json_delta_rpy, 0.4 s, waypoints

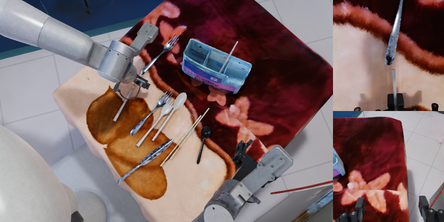R 467 -213 237, 81 13 -58, 15 -99 -3, 70. L 386 181 43, 21 11 -97, 44 -90 -1, 3. Camera 218 -186 1020, 18 23 -96, 79 -61 0

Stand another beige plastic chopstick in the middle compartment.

{"left": {"position": {"x": 1.3, "y": -1.0, "z": 5.5}, "rotation": {"roll": -0.2, "pitch": -0.5, "yaw": -0.8}, "grip": 0.00}}
